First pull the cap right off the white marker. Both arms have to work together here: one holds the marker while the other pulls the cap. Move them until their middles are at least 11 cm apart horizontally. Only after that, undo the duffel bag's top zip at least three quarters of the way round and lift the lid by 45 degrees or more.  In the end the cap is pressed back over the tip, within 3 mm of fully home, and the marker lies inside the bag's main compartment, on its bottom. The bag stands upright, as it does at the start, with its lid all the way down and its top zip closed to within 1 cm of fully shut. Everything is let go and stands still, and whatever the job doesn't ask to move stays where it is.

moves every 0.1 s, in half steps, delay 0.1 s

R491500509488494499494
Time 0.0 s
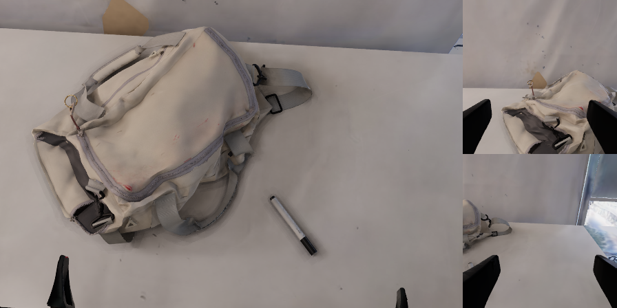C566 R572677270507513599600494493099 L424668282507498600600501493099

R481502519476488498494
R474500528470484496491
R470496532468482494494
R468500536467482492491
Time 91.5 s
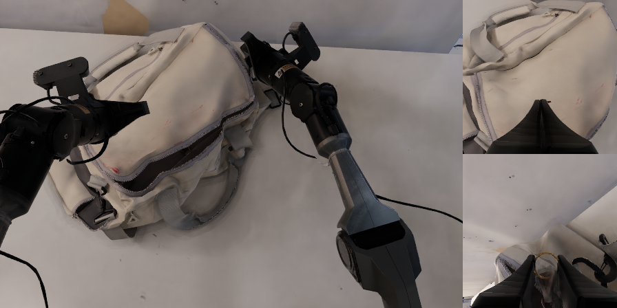C566 R506696393455544578552583482023 L450673341516584552596475512000

L531550538488518501500
L526558532488516501500
L526566530488516501500
L524564529490516501500
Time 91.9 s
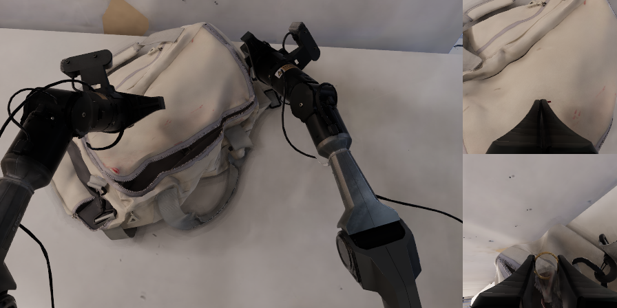C566 R506696393455544578552583482023 L454681346520586547597475505000

L515574519492510501500
L509578509
L502586496
L497596480
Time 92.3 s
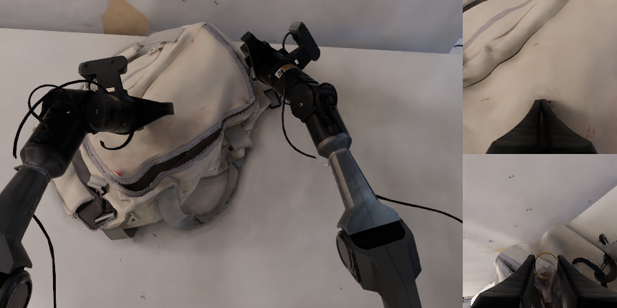C566 R506696393455544578552583482023 L456691349522587544597475500000

L497584478
L496576476492502501500
L496592466486502503500
R526506494494504496490 L496590464482502503500
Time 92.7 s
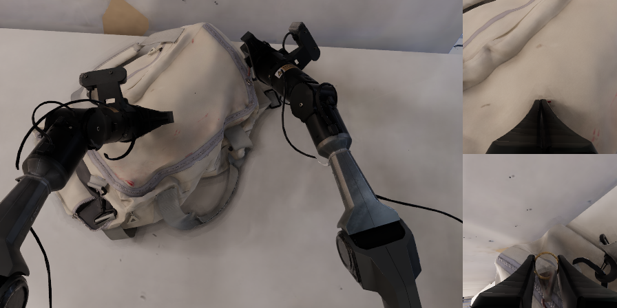C566 R506696393455544578552583482023 L456694350523583551596474499000

R551514489486506493490 L496586464478502503500
R565516476479508489490 L500582462474504504500
R568516468477508487490 L499580460472504506500
R553514449475506486490 L499580460472504506500
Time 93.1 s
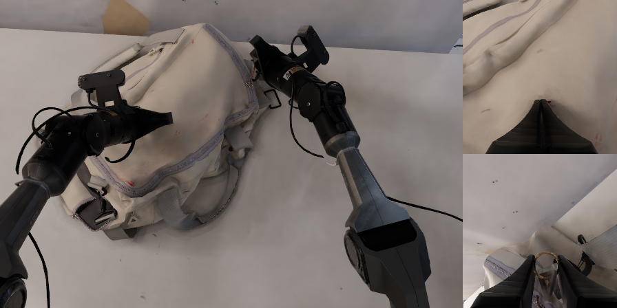C566 R513700389460554574556578473023 L456695351524580554596473498000

R540514437475502486490 L499580460472504506500
R519514427477498487490 L499580460472504506500
R503516422477494487490 L499578460472504506500
R483518421483490489490 L500578462472504506500
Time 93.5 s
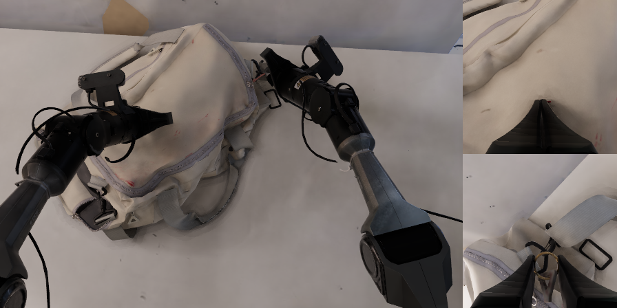C566 R518702379465566567561570463023 L456695351524580554596473498000

R469518422487486489490 L500578462472504506500
R463520424493480486490 L500576462472504506500
R459518426501476484490 L500576462472504506500
R456512435507470482490 L500576462472504506500
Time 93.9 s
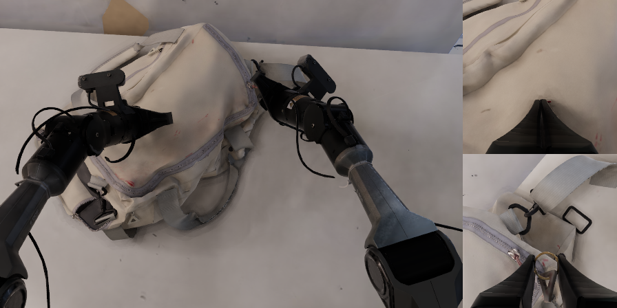C566 R514705367464572560569564465023 L456695351524580554596473498000

R452508443509466479490 L500574462472504506500
R445494453513462479490 L500574462472504506500
R441482458515460477490 L500574464472504506500
R441466460515460477490 L500574464472504506500
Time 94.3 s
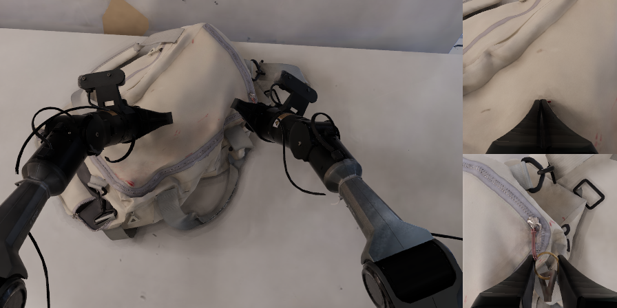C566 R505706358461573556582555485023 L456694351524580554596473498000

R443456460515460477490 L500572464472504506500
R451458455514458475490 L500574464472502506500
R455458455516458475490 L500574464472502506500
R458462447516456475490 L502574464472504506500
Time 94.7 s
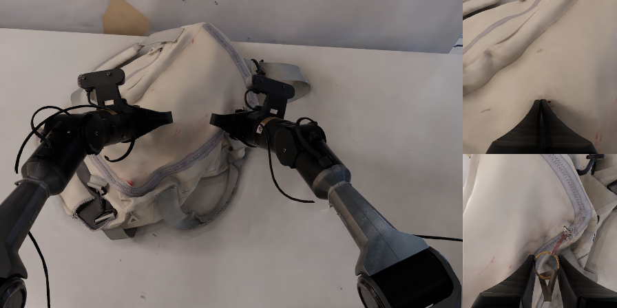C566 R497700353458573554589545508023 L456694351524581554596472498000

R458468437514456475490 L502574464472504506500
R455472427513456477490 L502572464472504506500
R451474423511458479490 L502572466472504506500
R449474429513458481490 L502572466472504506500
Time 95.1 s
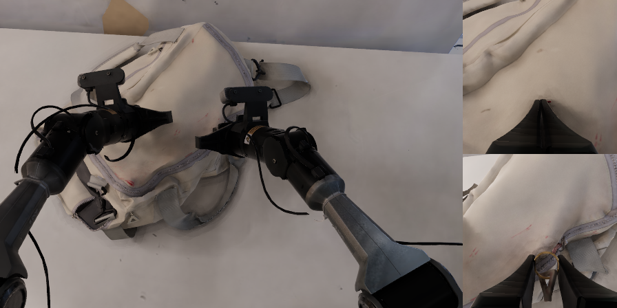C566 R491697345455574550589534530023 L456694351524581554596473498000

R452478435513460481490 L502572466474504506500
R452484441515458479490 L502570466474504506500
R454488443517456479490 L502570466474504506500
R452488445517456481490 L502570466474504506500
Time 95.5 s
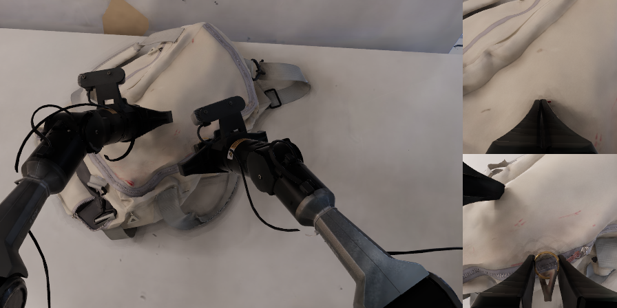C566 R482693335452575545582520554023 L456694351524581553596473498000

R450488447519456481490 L502568468474504506500
R449488449519456481490 L502568468474502506500
R434488438519452483490 L502568468474502506500
R436490440511462489490 L502566470476502504500
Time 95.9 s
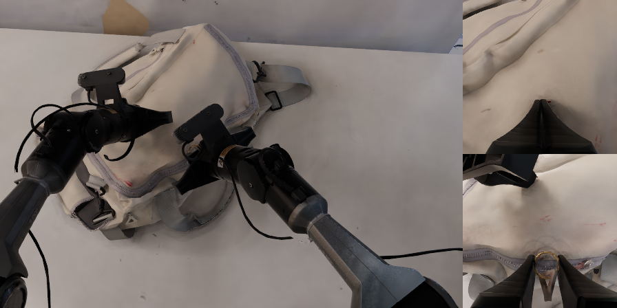C566 R479692332451575545572505570023 L455694351524581553596473498000

R447492447504472494490 L504566470476504504500
R459494459498484498528 L506554474474504504500
R470496466496490500528 L509542477474502504500
R474498472496492502522 L509516483476502504514
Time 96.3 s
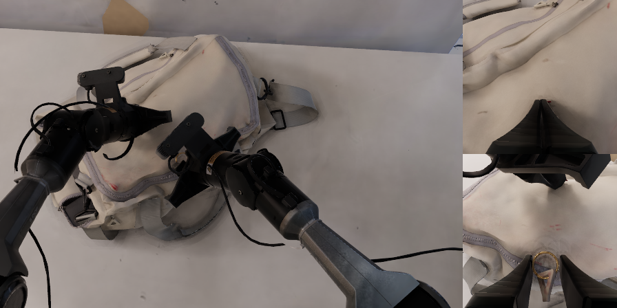C566 R474691328449575542563499578037 L455694351523582552596474498000

R482500477496494500500 L509488489480502503507
R493500488 L509482491482502503500
R515464483 L508462493488502503506
R530428474 L502446494492502503509
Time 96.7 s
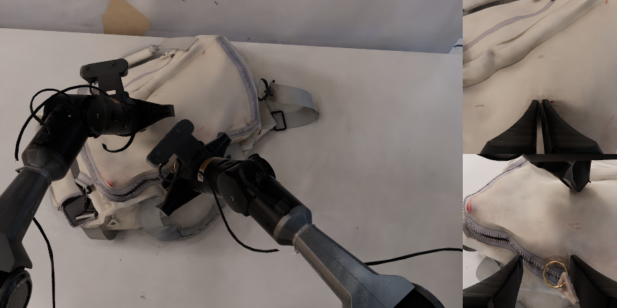C566 R471690324447575539560500580050 L457689350523587544597474500008

R545424489496514504500 L501442486496506504515
R555438511495528508500 L502442476498512506511
R558468534491540513492 L507452457503526512515
R561490544489546513492 L512460445505536516510
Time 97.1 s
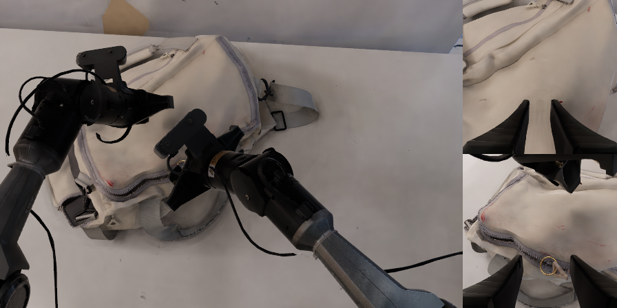C566 R476679324448574543566502575048 L458681348524587543597476496025

R561498550489548513490 L516474435509544519513
R560496554489550515494 L518486431509546519509
R558494558491550515492 L522496430515546515507
R552492561491550517494 L526500436523544509500
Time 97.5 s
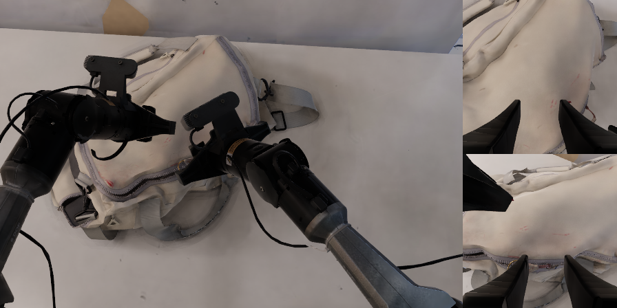C566 R486678332456574551583511555036 L460676338526587542595485473040

R531498572497542520490 L530500438528542502505
R511506583502534524492 L536502440528542500500
R492512589506526524488 L534500444528540498505
R482514589506520526491 L535500448526536498500
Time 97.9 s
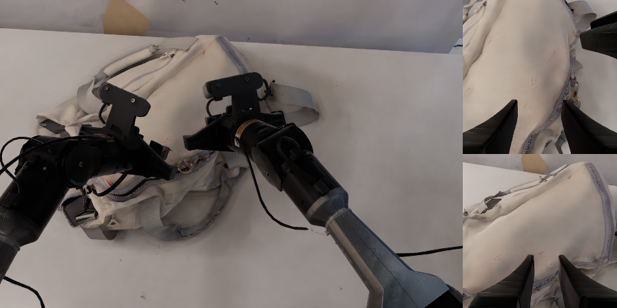C566 R490678344461570560591521535023 L464677327534582547586493449046

R483510573505516522500 L527500460520528499500
R481508571507514522492 L517498477512516499500
R478506570507514522493 L509498491506508500500
R480504567505514522500 L504498498
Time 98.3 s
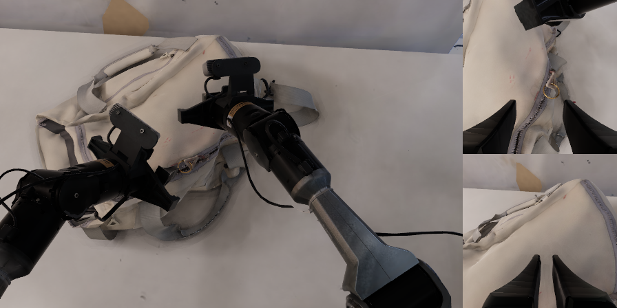C566 R485681358459562567591530529009 L468677321541576550577499437048

R489504545503510516500
R492502539503510512491 L504500498
R492500537503508512491
R492500535503508512500
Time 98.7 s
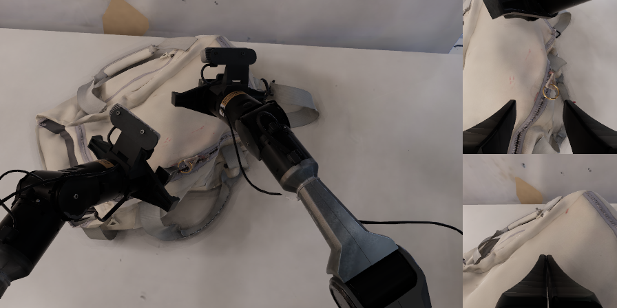C566 R483682365458558570590536525000 L468676321541576550577500436048

R496502530503508510500
R500504526503506508500
R502502524502506506500
R501500522502506506500
